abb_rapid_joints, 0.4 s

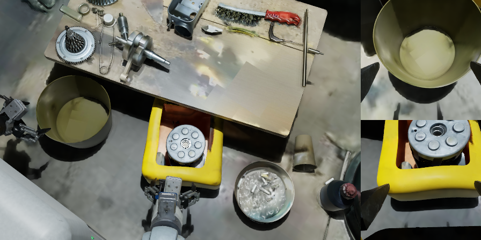R joints -99 55 17 120 16 -35 -2, 291 -162 203, 55 29 -78, 48 -88 1, 101. L joints 127 -33 -25 -128 -44 10 -25, 216 261 232, 60 -14 -79, -22 -97 0, 101. Camera 155 -278 1476, 22 16 -96, 58 -82 0
T_ROB_R: MoveAbsJ [-99.3,55.4,17.1,120.1,15.7,-34.9,-2.0], vmax, fine, tool0;
T_ROB_R: g_MoveTo 101.4;
T_ROB_L: MoveAbsJ [126.6,-32.8,-24.9,-127.6,-44.4,10.0,-24.8], vmax, fine, tool0;
T_ROB_L: g_MoveTo 101.4;

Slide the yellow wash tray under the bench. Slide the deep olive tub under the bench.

T_ROB_R: MoveAbsJ [-97.4,54.3,14.4,118.5,16.5,-36.6,-1.4], vmax, fine, tool0;
T_ROB_L: MoveAbsJ [124.6,-34.8,-20.7,-124.8,-42.0,9.2,-24.8], vmax, fine, tool0;
